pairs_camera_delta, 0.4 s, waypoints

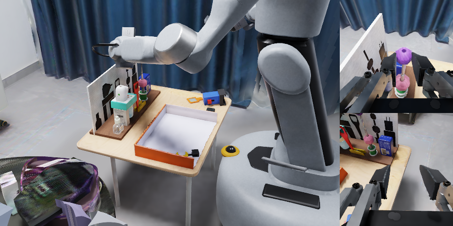R 105 -292 1545, -83 45 33, 6 -51 86, 46. L -119 -217 1450, 11 -5 99, 99 3 -11, 24. Camera 756, -1 -86 -51

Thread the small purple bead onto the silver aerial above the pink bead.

R: position x=+0 y=+0 z=+0 grip=+1 | L: position x=+1 y=+13 z=+8 rotation rx=-0.1 ry=+0.0 rz=-0.1 grip=-11
